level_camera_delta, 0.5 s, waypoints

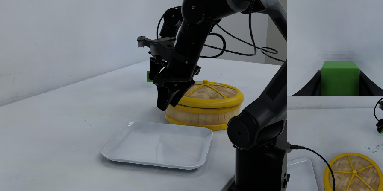R 30 340 1382, -30 95 2, 6 0 100, 31. L 52 267 843, -28 93 23, -63 0 -77, 32. Camera 387, 0 29 96, 100 0 0

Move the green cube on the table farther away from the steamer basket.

R471523525499500500489 L500500500500500500501
